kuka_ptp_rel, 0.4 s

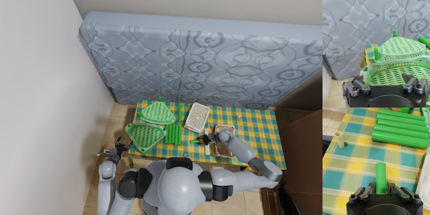R joints -35 21 -30 94 13 4 -52, 345 -239 19, 6 57 -82, 99 7 11, 28. L joints 121 -71 -72 -138 -27 30 27, 304 331 219, 80 -20 -56, -25 -97 -1, 90. Camera -3 55 1390, 44 2 -90, 3 -100 -1

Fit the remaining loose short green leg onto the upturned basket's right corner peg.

R: PTP_REL {A1 3.45, A2 -5.58, A3 2.83, A4 7.71, A5 3.69, A6 -4.79, A7 -5.78}
R: GRIP(0.2)
